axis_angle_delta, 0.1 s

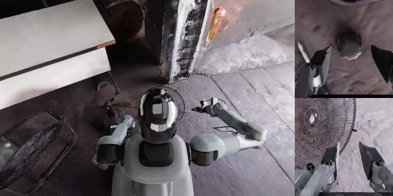R 479 -370 212, 39 40 -83, -4 -89 -45, 28. L 336 189 23, 0 0 -100, 91 -42 1, 56. Camera -190 41 1591, 50 -1 -87, -1 -100 0

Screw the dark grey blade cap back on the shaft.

right position: 0.0 0.0 0.0; gripper: 2.8
left position: -0.1 0.0 -0.7; rotation: -0.33 0.82 0.46 0.3; gripper: 5.2
